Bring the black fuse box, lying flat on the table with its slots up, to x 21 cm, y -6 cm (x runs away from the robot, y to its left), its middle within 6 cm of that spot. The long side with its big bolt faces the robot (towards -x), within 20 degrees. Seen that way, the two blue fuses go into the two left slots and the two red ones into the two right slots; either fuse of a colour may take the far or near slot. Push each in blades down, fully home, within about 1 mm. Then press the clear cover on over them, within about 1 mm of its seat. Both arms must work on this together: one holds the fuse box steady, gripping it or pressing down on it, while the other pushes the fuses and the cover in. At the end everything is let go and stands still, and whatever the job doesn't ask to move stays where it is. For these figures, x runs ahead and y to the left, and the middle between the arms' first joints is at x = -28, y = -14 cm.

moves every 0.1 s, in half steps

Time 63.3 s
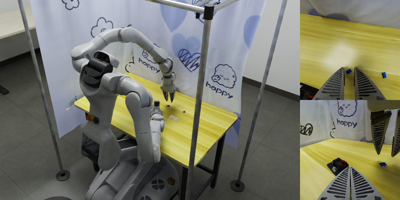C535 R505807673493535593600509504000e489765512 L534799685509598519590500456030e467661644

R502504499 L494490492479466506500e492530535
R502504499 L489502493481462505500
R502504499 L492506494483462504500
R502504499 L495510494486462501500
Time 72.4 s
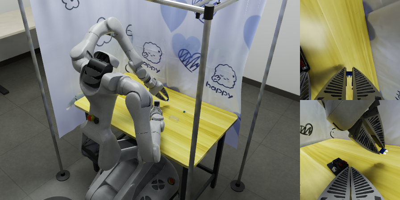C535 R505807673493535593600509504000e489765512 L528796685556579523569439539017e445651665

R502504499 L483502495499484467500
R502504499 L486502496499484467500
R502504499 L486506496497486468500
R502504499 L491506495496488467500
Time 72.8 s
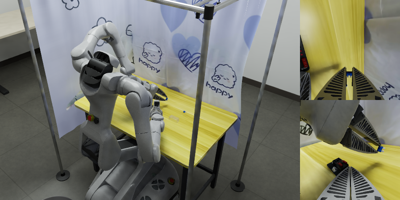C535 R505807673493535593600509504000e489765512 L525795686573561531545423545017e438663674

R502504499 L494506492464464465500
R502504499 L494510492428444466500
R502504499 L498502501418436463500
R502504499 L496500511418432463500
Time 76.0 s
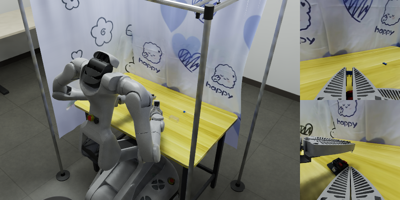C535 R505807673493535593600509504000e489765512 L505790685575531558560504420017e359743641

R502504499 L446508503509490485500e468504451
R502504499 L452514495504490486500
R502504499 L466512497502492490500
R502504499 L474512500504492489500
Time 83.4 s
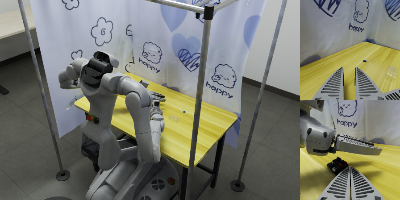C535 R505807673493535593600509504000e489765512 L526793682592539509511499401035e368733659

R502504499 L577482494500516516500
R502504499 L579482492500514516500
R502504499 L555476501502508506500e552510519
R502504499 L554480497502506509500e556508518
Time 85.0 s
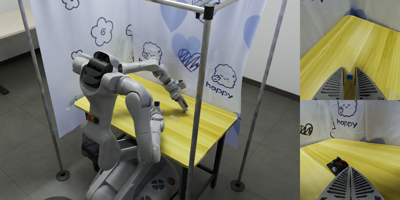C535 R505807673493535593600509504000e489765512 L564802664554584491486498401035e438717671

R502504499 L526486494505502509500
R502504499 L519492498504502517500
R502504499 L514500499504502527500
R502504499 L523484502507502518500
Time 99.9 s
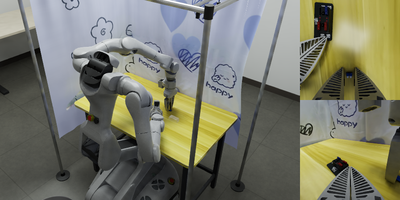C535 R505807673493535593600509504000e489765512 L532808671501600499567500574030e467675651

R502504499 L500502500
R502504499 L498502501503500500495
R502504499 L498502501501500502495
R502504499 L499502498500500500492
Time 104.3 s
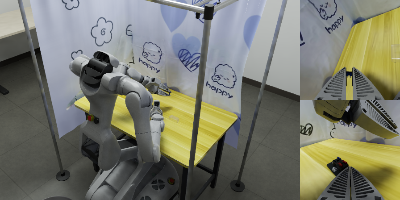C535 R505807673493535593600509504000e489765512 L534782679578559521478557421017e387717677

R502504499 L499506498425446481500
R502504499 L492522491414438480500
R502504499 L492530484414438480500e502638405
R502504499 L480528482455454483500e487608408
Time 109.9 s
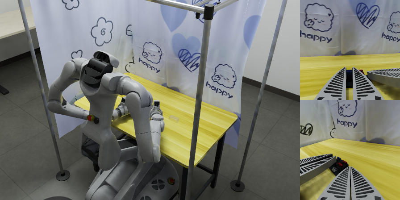C535 R505807673493535593600509504000e489765512 L490800682571512569570500428017e356751620

R502504499 L499512498
R502504499 L499512498
R502504499 L499508498
R502504499
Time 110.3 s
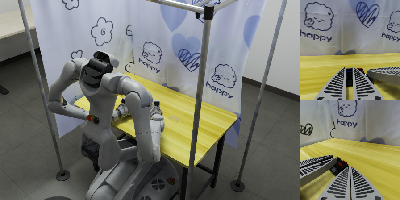C535 R505807673493535593600509504000e489765512 L490801682571512569570500428017e357752620

R502504499
R502504499
R502504499
R502504499
R502504499
R502504499
R502504499
R502504499
R502504499
R502504499
R502504499 L500502500498500501514
R502504499 L500502500498500501507
R502504499
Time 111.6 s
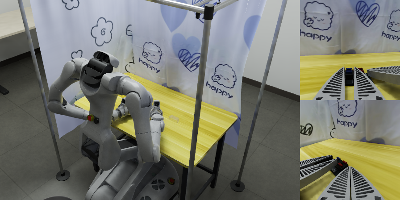C535 R505807673493535593600509504000e489765512 L490801682571513569570500428025e356752620

R502504499
R502504499
R502504499
R502504499 L498482501
R502504499 L498466501
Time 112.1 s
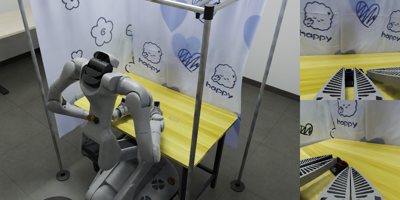C535 R505807673493535593600509504000e489765512 L490799682571513569570500428024e355750621

R502504499 L509460498492510509527
R502504499 L516466495482520520527
R502504499 L537458482481526524514
R502504499 L551454474481530524500
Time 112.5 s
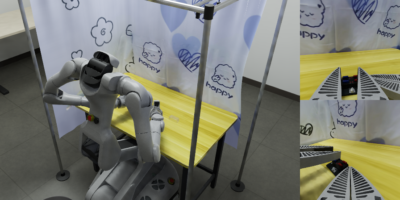C535 R505807673493535593600509504000e489765512 L494792681576532556560497420050e349740631

R502504499 L565446472482532520500
R502504499 L575440475485532517500e528480565
R502504499 L580434481486532514500e546498566
R502504499 L584432483485532513500
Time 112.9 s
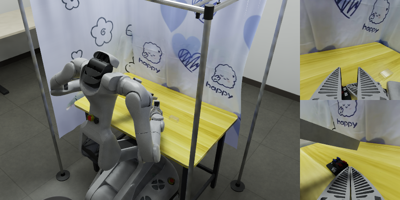C535 R505807673493535593600509504000e489765512 L506785676581547535544492410050e353735643

R502504499 L585430490486532509500
R502504499 L584428498489532506500
R502504499 L574440502488532504500
R502504499 L565444504486532501500
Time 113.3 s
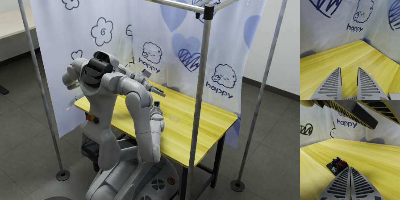C535 R505807673493535593600509504000e489765512 L523774670583556503518479404050e370733661

R502504499 L546456509484532500500
R502504499 L532466510484532500500
R502504499 L516482523527538496500
R502504499 L507488525538526492500
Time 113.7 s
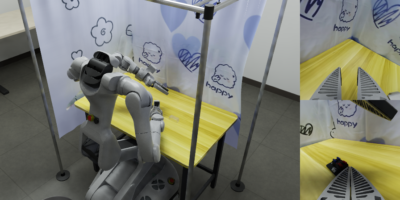C535 R505807673493535593600509504000e489765512 L529771670581556484495479402050e378725670

R502504499 L502484509554534487500
R502504499 L502494506578550485500
R502504499 L501486502587558483500
R502504499 L502482506587558483500
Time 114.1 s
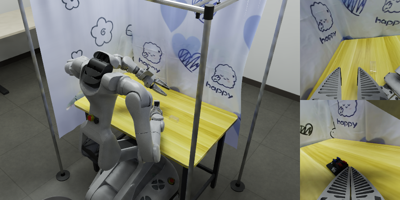C535 R505807673493535593600509504000e489765512 L528771669581557485460535415050e375715673

R502504499 L503484503587558483500
R502504499 L503486503586558482500
R502504499 L503490503586558482500e500494503
R502504499 L501494502585558484500e504498502
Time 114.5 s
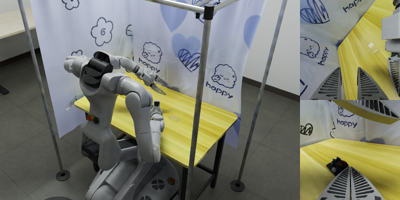C535 R505807673493535593600509504000e489765512 L528770670582556487443578476050e374711674

R502504499 L501500494584558486500
R502504499 L502498496585558484500
R502504499 L500494497585558484500
R502504499 L499494498584558486500
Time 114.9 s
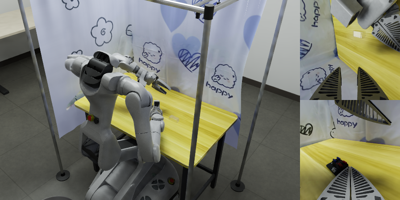C535 R505807673493535593600509504000e489765512 L528771670583555487457576549050e376709676

R502504499 L499496498584558486500
R502504499 L499498498584558486500
R502504499 L499498493584558486500e501498502
R502504499 L499498493584558486500e497498500
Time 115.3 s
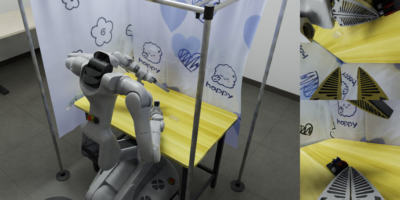C535 R505807673493535593600509504000e489765512 L528771671583554487494532595050e377706677

R502504499 L498502491587560486500
R502504499 L500506487561544505500
R502504499 L504502486538526521500
R502504499 L513502481526516528500
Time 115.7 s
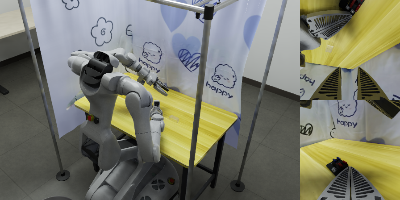C535 R505807673493535593600509504000e489765512 L527774668575565486520498598050e384705680

R502504499 L518510475521514529500
R502504499 L525516467521514529500
R502504499 L526522463521514529500
R502504499 L530524455518514529500
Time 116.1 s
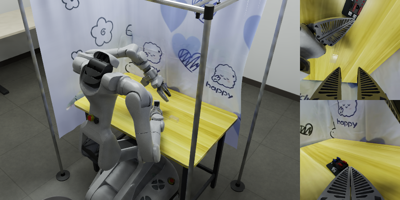C535 R505807673493535593600509504000e489765512 L530780660557582489531492595050e407703683

R502504499 L532528453518514529500e640454497
R502504499 L531530449517516530500e641430486
R502504499 L535518458517516527500
R502504499 L528502477511510514500
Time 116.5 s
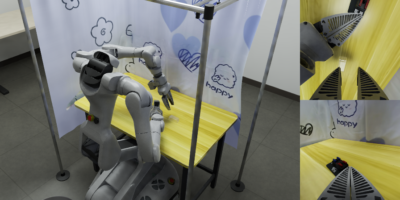C535 R505807673493535593600509504000e489765512 L533789651538592492542491591050e432694681

R502504499 L526504478510512515500
R502504499 L516528472510514525500e602428445
R502504499 L522510479510510515500e580432450
R502504499 L529496484509510511500
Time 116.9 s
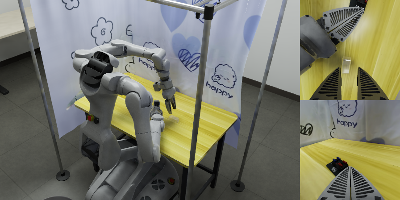C535 R505807673493535593600509504000e489765512 L536793645523597495550493586050e450682671

R502504499 L519508485507510518500
R502504499 L521506485508510516500e575444415
R502504499 L519500492506508508500e547452438
R502504499 L522492495506510511500
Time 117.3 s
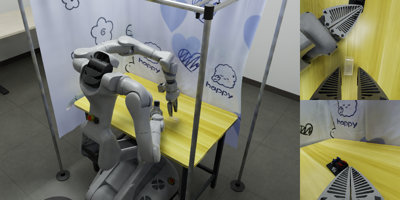C535 R505807673493535593600509504000e489765512 L537796642511599497556497583050e462674657

R502504499 L512502496507510518500
R502504499 L519500495507510515500
R502504499 L515500496505508509500
R502504499 L513500500504506502500
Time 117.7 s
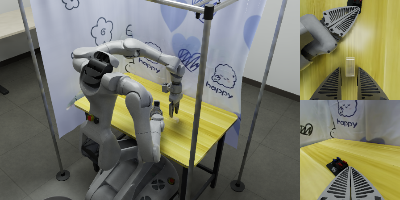C535 R505807673493535593600509504000e489765512 L538798640501600499561501579050e471672643

R502504499 L508504504
R502504499 L505508506
R502504499 L502510506
R502504499 L502506506
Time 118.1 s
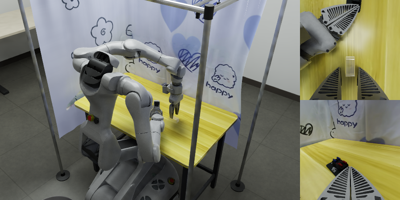C535 R505807673493535593600509504000e489765512 L539799640501600499561500579050e471673642

R502504499 L504502507e502494493
R502504499 L504500507e502492493
R502504499 L507494505
R502504499 L504496505
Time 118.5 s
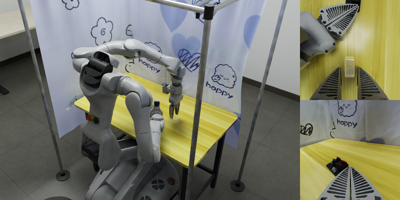C535 R505807673493535593600509504000e489765512 L539799641501600500562500579050e472673641

R502504499 L503498503
R502504499 L503498503
R502504499 L503498503
R502504499
R502504499
R502504499
R502504499
R502504499
R502504499 L498512501500498500500
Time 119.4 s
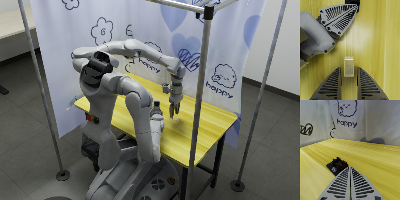C535 R505807673493535593600509504000e489765512 L539799641501600500562499579050e472673641

R502504499 L497524500
R502504499 L495530497
R502504499 L496528495
R502504499 L497520497
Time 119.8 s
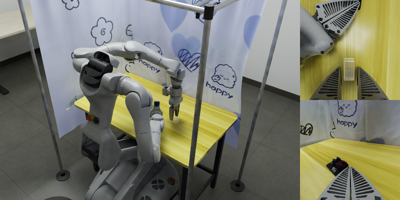C535 R505807673493535593600509504000e489765512 L539804641501600500561499579050e472676641

R502504499 L499514498
R502504499 L500508500500500500495
R502504499 L500504500500500500495
R502504499 L501502502500500500490
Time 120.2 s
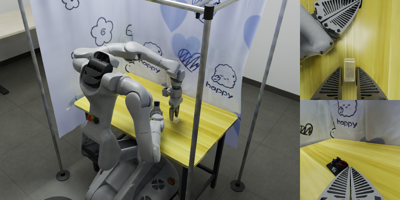C535 R505807673493535593600509504000e489765512 L539805641501600500561500579043e472677641

R502504499 L501502502500500500490
R502504499 L500502500500500500490
R502504499 L497502500500500500490
R502504499 L498502501500500500490
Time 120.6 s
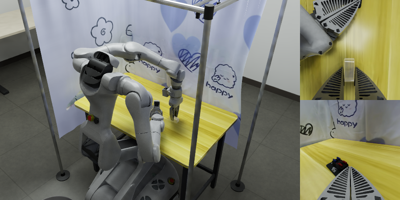C535 R505807673493535593600509504000e489765512 L539805641501600500561499579032e472677641

R502504499 L500500500500500500490
R502504499 L499500498500500500495
R502504499 L499500498500500500495
R502504499 L500492500500500500495
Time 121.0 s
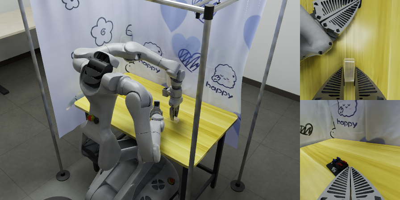C535 R505807673493535593600509504000e489765512 L539805641501600500561499579032e472676642

R502504499 L500482500500500500505
R502504499 L481456518500488497500
R502504499 L467436535501476494500
R502504499 L453444556502478496500
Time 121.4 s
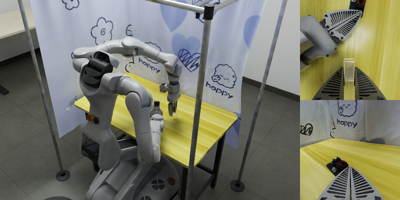C535 R505807673493535593600509504000e489765512 L535797645504600501553497585032e467671650

R502504499 L450458556500484497500e450450556
R502504499 L456466547500486497500e458448537
R502504499 L469460551502488493500
R502504499 L458468550502488496500
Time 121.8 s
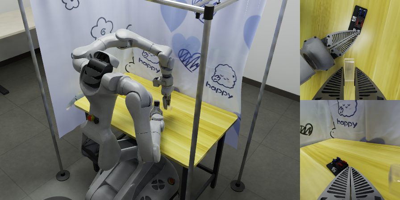C535 R505807673493535593600509504000e489765512 L526791655506600502545496589032e457663660

R502504499 L459472544500488497500
R502504499 L456476544500488497500e453456525
R502504499 L450478546499488496500e450450521
R502504499 L467472548502490493500
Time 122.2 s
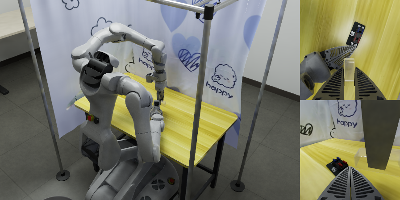C535 R505807673493535593600509504000e489765512 L516787664508600503537494593032e448657666

R502504499 L461480544501488494500
R502504499 L450488543499486496500
R502504499 L452490542499486496500e446472519
R502504499 L452496539498484494500e444474517
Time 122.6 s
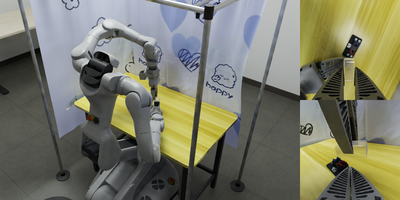C535 R505807673493535593600509504000e489765512 L505786673510599504528494596032e437654672

R502504499 L456496541500482490500
R502504499 L455502537499482493500
R502504499 L476500517493444495500
R502504499 L498496501489416493500
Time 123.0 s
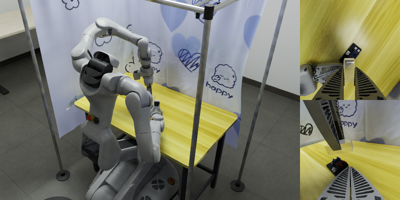C535 R505807673493535593600509504000e489765512 L498787677513599504503496600032e427653675

R502504499 L504496507492430496500
R502504499 L503494513492416496500
R502504499 L508494509491400495500
R502504499 L508494509489390493500
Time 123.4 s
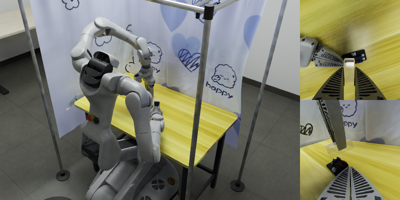C535 R505807673493535593600509504000e489765512 L498787676512599505441504581032e425653676

R502504499 L505494509489392493500e454516520
R502504499 L502494506488392495500e455522521
R502504499 L497502500485392494500
R502504499 L498502501486392496500
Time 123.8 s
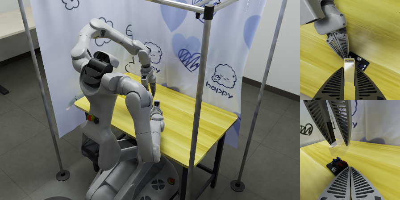C535 R505807673493535593600509504000e489765512 L500786677512599505402511514032e418656679

R502504499 L498500501487392497500
R502504499 L497502503487390497500
R502504499 L494504502487390497500e498550517
R502504499 L473516512492426496500e476554522
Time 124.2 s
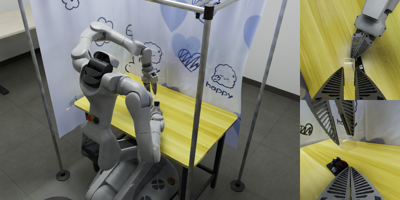C535 R505807673493535593600509504000e489765512 L502785678513599505418514445032e417661681

R502504499 L450534515496460498500
R502504499 L466524509497482500500
R502504499 L483516504497486497500
R502504499 L488516502498482494500
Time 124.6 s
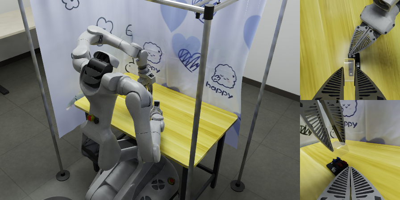C535 R505807673493535593600509504000e489765512 L497789680515599506428515432032e412667684

R502504499 L489514499497488497500
R502504499 L492516496
R502504499 L497514497
R502504499 L500514497
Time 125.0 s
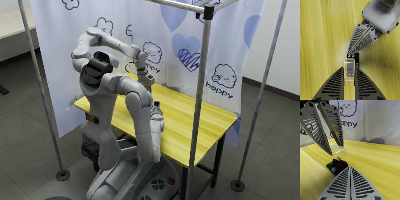C535 R505807673493535593600509504000e489765512 L495792680515599506431515429032e410670684

R502504499 L500512497
R502504499 L502510499
R502504499 L500510500
R502504499 L501512502
